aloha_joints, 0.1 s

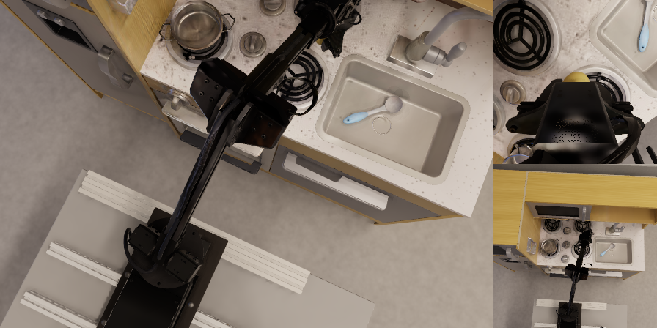R joints -10 44 -17 2 54 38, 442 -71 97, 13 -1 -99, -75 -66 -9, 30. Camera 63 -93 832, 15 7 -99, 42 -91 0
[-0.170, 0.760, -0.293, 0.035, 0.950, 0.664, 0.53]

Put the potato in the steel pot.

[-0.062, 0.699, -0.228, 0.007, 0.958, 0.839, 0.00]
